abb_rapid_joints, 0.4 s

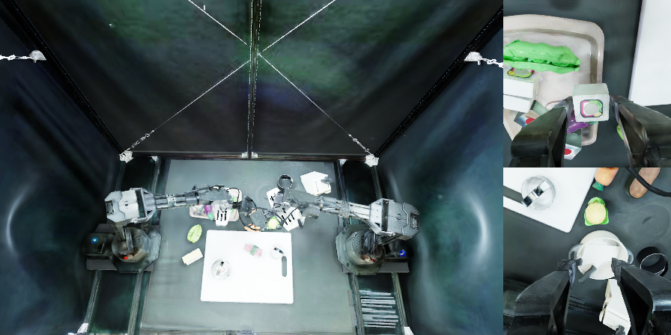R joints -14 1 3 0 84 -39, 87 -117 201, 1 1 -100, 90 44 1, 37. L joints 20 15 14 1 64 20, 135 115 60, -1 4 -100, -100 4 1, 36. Camera -211 12 1240, 43 -2 -90, 1 -100 2
T_ROB_R: MoveAbsJ [-14.1,0.9,3.2,0.0,84.5,-39.1], vmax, fine, tool0;
T_ROB_R: g_MoveTo 36.8;
T_ROB_L: MoveAbsJ [19.5,14.9,13.9,1.3,63.6,20.1], vmax, fine, tool0;
T_ROB_L: g_MoveTo 36.0;

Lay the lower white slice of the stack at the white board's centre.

T_ROB_R: MoveAbsJ [-24.9,2.2,5.9,0.1,81.4,-39.0], vmax, fine, tool0;
T_ROB_R: g_MoveTo 36.4;
T_ROB_L: MoveAbsJ [9.8,15.3,7.8,1.1,67.7,10.6], vmax, fine, tool0;
T_ROB_L: g_MoveTo 25.3;
